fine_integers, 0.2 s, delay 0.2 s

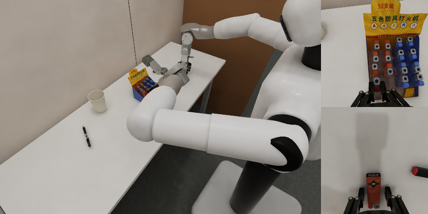R 577 -315 18, 4 -5 -100, 85 53 1, 39. L 559 40 111, 67 -1 -74, -2 -100 0, 12. Camera 64 535 750, 44 -51 -74, -77 -64 -1
57720,-31459,1840,14934,26892,-405,3885,55853,4016,11063,29239,-238,11349,1175

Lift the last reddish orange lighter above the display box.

57701,-31781,1373,14945,26888,-455,0,55939,4102,8280,29310,-219,11265,0
